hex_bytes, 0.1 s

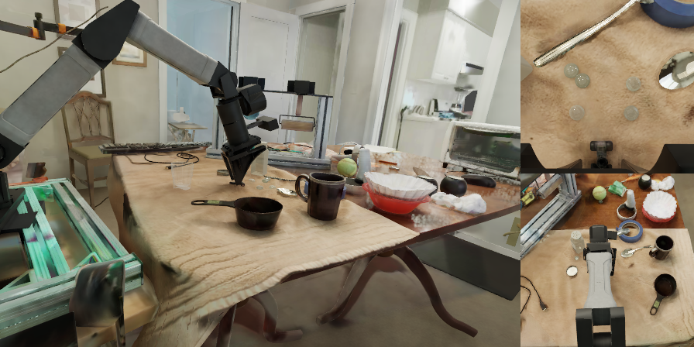R -51 207 742, 35 93 13, 35 0 -94, 45. Camera 232, 2 25 97, 100 -8 0

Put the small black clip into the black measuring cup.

7F47FF8147F97F47FD624
